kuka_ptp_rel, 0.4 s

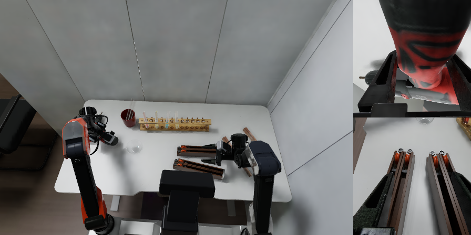R joints 6 122 -41 -39 74 -46, 329 -109 113, 4 97 -24, 100 -4 1, 64. L joints 18 129 -86 28 -6 130, 424 456 41, 26 2 -97, -89 38 -24, 54. Camera -92 4 1042, 56 3 -83, 8 -100 1

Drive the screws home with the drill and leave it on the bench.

R: GRIP(65.1)
L: PTP_REL {A1 -0.93, A2 -8.35, A3 -5.64, A4 14.08, A5 -4.13, A6 -13.69}
L: GRIP(13.0)
